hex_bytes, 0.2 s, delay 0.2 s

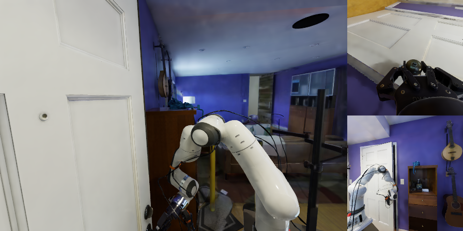R -115 693 614, -67 39 -63, -9 -89 -46, 53. Camera 108, 0 14 99, 100 4 0

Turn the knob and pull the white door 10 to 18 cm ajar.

7FC7FE7FE7FF8087FCDCD
